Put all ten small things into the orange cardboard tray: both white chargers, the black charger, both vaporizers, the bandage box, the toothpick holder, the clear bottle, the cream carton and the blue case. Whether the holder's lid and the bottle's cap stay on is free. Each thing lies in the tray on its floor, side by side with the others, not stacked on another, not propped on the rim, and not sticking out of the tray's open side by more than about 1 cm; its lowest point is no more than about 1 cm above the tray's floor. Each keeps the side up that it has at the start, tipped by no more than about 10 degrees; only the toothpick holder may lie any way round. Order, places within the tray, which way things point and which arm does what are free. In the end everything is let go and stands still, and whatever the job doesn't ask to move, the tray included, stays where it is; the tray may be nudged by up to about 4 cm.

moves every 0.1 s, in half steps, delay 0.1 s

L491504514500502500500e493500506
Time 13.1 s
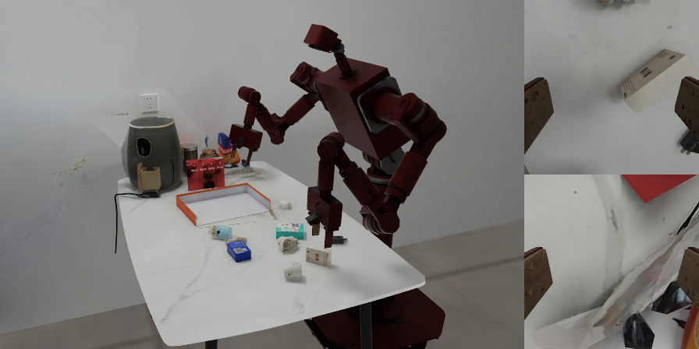C520 R470687800477597493416484552074e513671843 L542685603498600502464498593074e588667598

R500498496 L468512548503510499500e478500520
R500498496 L446522595503520499500e458500540
R500498496 L431528635503528499500e443498558
R500498496 L430532662501532498500e434494570
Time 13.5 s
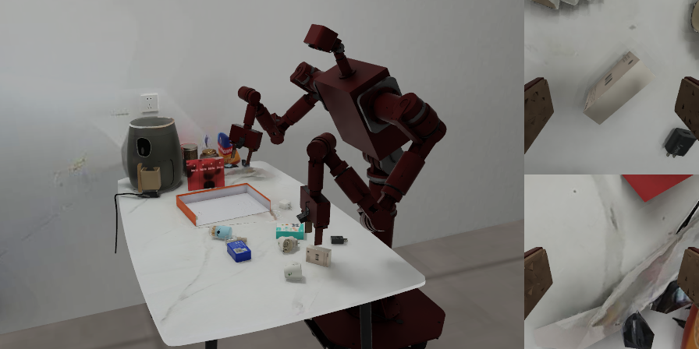C520 R470687800477597493416484552074e513671843 L535690617500600503475497597074e583667604

L438530673498534499500e433490578
L452526672497534501500e439486580
L466518651497528503500e450484573
L478512618497522503500e463486561
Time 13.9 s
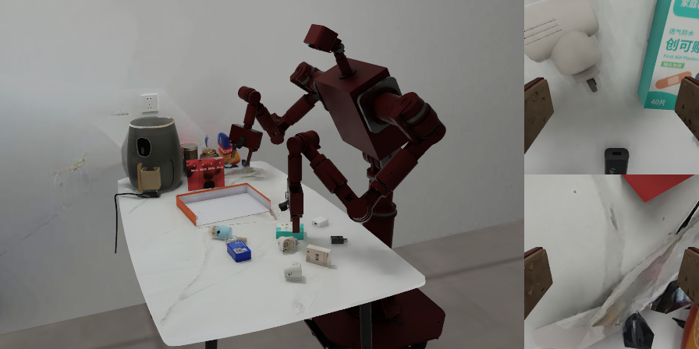C520 R470687800477597493416484552074e513671843 L523696653502600502499498600074e570665619

L487506570497514503500e478490537
L494500528e491496512
L496498505
hold
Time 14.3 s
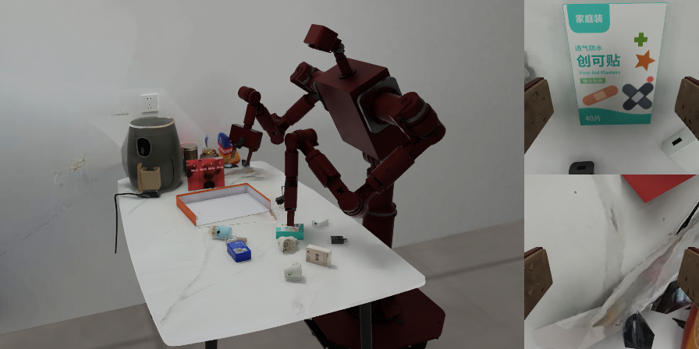C520 R470687800477597493416484552074e513671843 L522698666501600499508500600074e566664626

L498496499
L499496497
L496498499
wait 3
L500512500
L499524502
L497528501500498500500
L497528501
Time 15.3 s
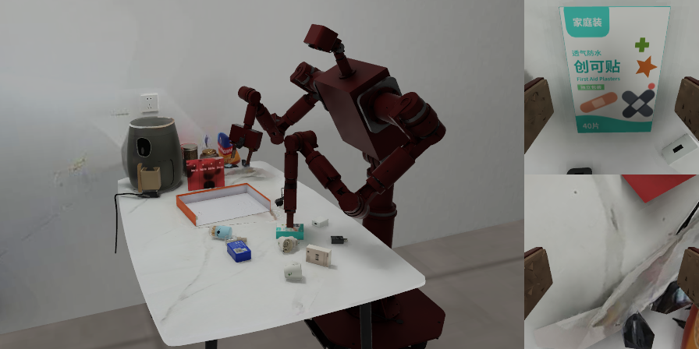C520 R470687800477597493416484552074e513671843 L521700666500600500507500600074e567664626

L499518502
L500518500e503500486
L500524500e504500482
L501524498
